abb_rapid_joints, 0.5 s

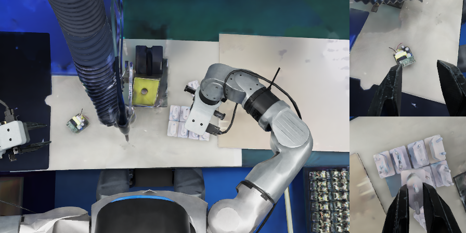R joints -79 -56 89 11 12 -34 74, 225 -120 83, -33 14 -93, 43 90 -1, 13. L joints -7 110 -56 8 -68 -44 -63, 177 245 123, 19 -74 -65, -97 -25 1, 34. Camera 142 -4 857, 10 -8 -99, -1 -100 8
T_ROB_R: MoveAbsJ [-79.1,-56.2,88.6,11.3,12.4,-33.5,73.8], vmax, fine, tool0;
T_ROB_R: g_MoveTo 12.7;
T_ROB_L: MoveAbsJ [-7.3,109.6,-55.5,7.9,-67.9,-44.1,-62.7], vmax, fine, tool0;
T_ROB_L: g_MoveTo 33.6;

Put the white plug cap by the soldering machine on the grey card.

T_ROB_R: MoveAbsJ [-76.5,-47.5,88.4,30.5,5.2,-53.6,73.7], vmax, fine, tool0;
T_ROB_R: g_MoveTo 0.0;
T_ROB_L: g_MoveTo 33.8;
